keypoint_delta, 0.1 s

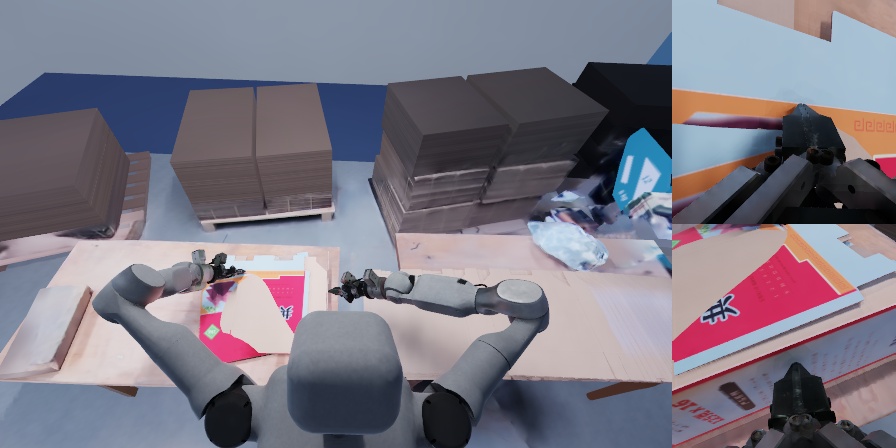R -4 1084 535, -77 59 23, 28 0 96, 0. L -366 1150 657, 43 75 50, 87 -50 -1, 0. Camera 1165, 2 78 63, 100 -2 0

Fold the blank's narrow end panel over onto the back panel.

R476499500500500500499500500 L500501500503499499495503499
